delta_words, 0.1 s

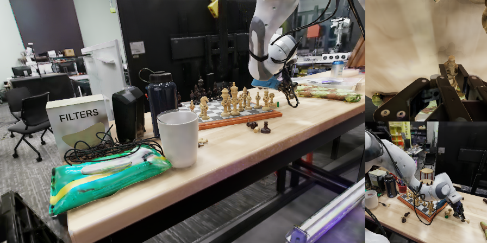R 479 234 933, 54 81 22, -37 0 93, 20. Camera 266, -3 32 95, 100 8 0

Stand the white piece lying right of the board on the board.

R left 2 up 29 tipaway 0 close 20
